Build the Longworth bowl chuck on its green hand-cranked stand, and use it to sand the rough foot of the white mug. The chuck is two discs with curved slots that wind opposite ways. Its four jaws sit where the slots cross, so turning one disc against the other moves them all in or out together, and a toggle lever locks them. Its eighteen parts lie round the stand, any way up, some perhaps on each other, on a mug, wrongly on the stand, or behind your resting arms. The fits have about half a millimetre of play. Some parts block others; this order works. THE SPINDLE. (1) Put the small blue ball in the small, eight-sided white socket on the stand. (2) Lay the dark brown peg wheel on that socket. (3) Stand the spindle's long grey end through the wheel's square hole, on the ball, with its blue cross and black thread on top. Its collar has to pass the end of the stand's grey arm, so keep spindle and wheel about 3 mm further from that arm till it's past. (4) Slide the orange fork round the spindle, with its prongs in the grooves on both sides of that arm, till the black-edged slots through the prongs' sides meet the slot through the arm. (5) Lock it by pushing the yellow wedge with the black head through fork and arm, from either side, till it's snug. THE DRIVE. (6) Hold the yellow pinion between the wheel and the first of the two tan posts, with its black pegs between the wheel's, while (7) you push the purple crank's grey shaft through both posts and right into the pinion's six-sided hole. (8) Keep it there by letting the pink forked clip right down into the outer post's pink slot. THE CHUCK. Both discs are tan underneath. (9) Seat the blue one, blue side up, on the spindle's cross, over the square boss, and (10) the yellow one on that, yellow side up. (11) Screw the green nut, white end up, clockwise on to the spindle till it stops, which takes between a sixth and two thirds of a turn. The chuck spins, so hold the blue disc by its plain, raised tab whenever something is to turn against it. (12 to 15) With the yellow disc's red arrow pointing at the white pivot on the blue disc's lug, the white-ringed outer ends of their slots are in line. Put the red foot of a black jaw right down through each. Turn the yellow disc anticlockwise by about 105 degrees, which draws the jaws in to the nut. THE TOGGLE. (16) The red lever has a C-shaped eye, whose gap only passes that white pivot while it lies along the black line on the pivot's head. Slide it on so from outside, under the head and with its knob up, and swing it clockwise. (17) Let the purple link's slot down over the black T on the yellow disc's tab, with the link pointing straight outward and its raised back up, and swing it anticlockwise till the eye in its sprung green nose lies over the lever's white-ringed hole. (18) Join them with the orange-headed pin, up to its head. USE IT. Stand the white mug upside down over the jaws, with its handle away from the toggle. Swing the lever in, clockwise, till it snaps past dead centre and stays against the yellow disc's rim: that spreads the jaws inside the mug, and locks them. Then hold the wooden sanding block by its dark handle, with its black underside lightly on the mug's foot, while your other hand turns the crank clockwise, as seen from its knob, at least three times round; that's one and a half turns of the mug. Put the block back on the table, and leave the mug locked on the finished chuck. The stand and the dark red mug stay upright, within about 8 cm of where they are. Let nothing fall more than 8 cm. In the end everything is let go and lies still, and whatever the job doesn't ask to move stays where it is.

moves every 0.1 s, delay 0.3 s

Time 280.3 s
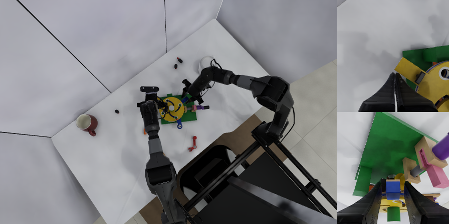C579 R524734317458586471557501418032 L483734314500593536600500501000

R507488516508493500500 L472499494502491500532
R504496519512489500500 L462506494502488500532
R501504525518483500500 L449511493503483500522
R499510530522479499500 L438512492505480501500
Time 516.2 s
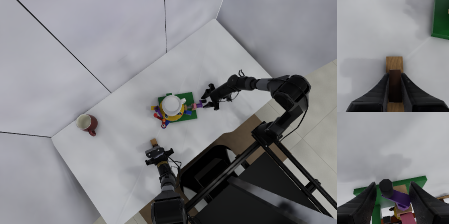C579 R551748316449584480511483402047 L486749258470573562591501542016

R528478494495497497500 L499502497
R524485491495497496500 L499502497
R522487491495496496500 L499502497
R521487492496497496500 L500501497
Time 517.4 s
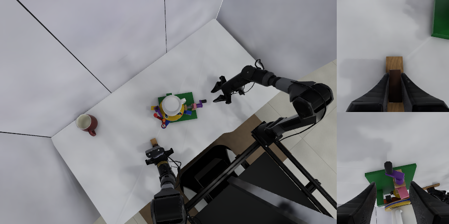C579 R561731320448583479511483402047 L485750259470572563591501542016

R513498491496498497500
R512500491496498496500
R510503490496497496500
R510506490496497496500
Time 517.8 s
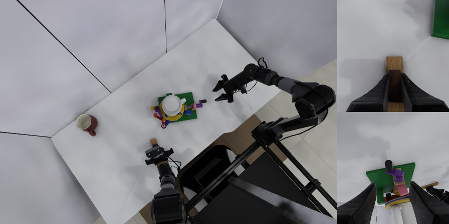C579 R562728321448583479511483402047 L485750259470572563591501542016

R509507490497498497500
R509507489497498497500
R509507489497498497500
R508507490497498497500
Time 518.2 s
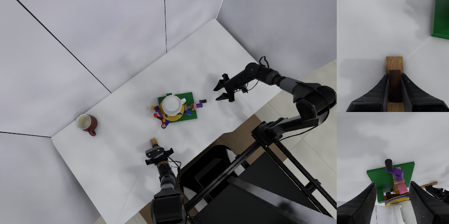C579 R563727321449583479511482402047 L485750259470572563591501542016

R506505492497498497500
R503503495
R502502497
R500501499
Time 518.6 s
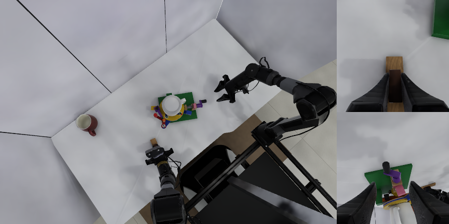C579 R565729319451584477513480403047 L485750259470572563591501542016

R500501499
hold
hold
hold
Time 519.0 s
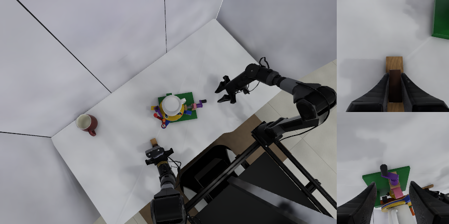C579 R565729319452584476513480403047 L485750259470572563591501542016

hold
L500500500501500500522
L500500500501500500522
L501496500501500500515
L501490502
L502481500
L502474498
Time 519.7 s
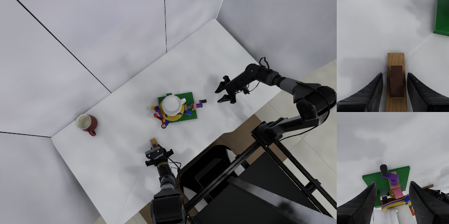C579 R565729319452584476513480403047 L485750257470573561590501543036

L503473498502502501500
L503476499503504501500
L503478502505506501500
L502479504507508502500
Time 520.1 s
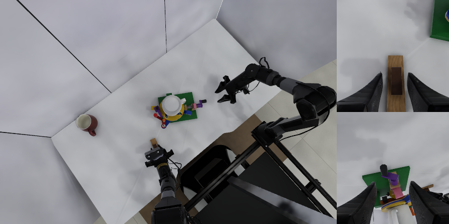C579 R565729319452584476513480403047 L486744256471573562590500543036

L502476506510511502500
L503472507512513502500
L504470507512516502500
L505468508512517503500
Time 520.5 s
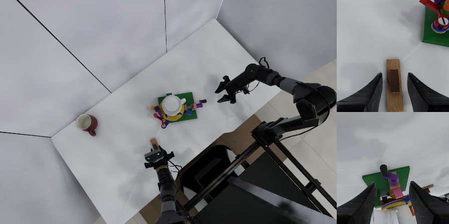C579 R565729319452584476513479403047 L487738256475570567593498536036

L506469508510518504500
L506470507509518505500
L505474507507515505500
L504477509506513504500
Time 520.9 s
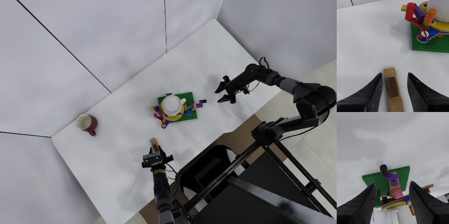C579 R565729319452584476513479403047 L487730256486562577598497520036

L503482509506508503500
L502486509505505502500
L501487509505503501500
L501488509505502501500
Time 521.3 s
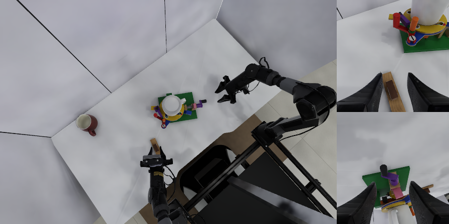C579 R565729319452584476513479403047 L488726256494561579600500507036

L500488508505502501500
L500489508505501501500
L500490507505501501500
L501494505503501500500
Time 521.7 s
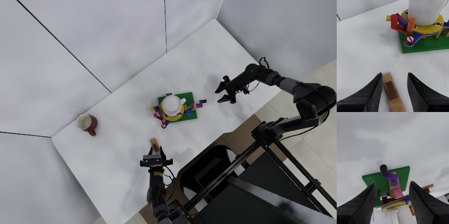C579 R565729319452584476513479403047 L488726256495560580600501506036

L500496503
hold
hold
hold
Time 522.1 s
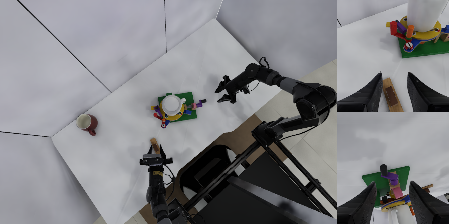C579 R565729319452584476513479403047 L488723258495557582600501505036

hold
hold
hold
hold
hold
